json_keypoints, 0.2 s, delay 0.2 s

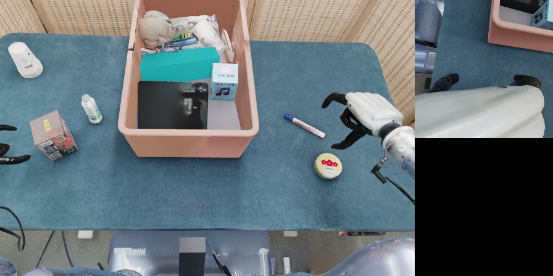R 358 -306 259, 8 44 -89, 98 13 15, 89, tips -2 80 135, -9 154 141, -21 77 98, -34 85 78, -49 82 69. L 369 461 89, 52 -73 -44, 82 58 0, 90, tips -11 74 138, -1 151 141, 12 81 93, 28 85 80, 45 83 72. Camera 2 7 845, 47 -5 -88, 1 -100 6
{"right": {"points": [348.3, -359.5, 366.1, 304.7, -313.5, 250.5, 411.6, -299.4, 267.2], "thumb": [-1.8, 79.8, 135.2], "index": [-9.1, 153.6, 141.3], "middle": [-20.8, 77.4, 98.3], "ring": [-33.8, 85.0, 78.1], "little": [-49.4, 82.0, 68.5]}, "left": {"points": [307.4, 549.4, 142.2, 414.1, 493.0, 89.1, 324.4, 429.8, 89.3], "thumb": [-10.9, 73.7, 138.1], "index": [-1.2, 150.6, 141.2], "middle": [12.2, 80.5, 93.2], "ring": [27.8, 85.4, 79.8], "little": [44.5, 83.1, 71.7]}}

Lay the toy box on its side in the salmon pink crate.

{"right": {"points": [348.2, -359.5, 366.3, 301.5, -314.0, 250.1, 414.9, -299.1, 268.1], "thumb": [-1.7, 80.0, 135.0], "index": [-9.2, 153.3, 141.4]}, "left": {"points": [325.6, 519.0, 124.8, 434.8, 464.4, 71.5, 340.4, 397.8, 71.6], "thumb": [-10.9, 74.5, 137.7], "index": [-1.2, 149.8, 141.3]}}
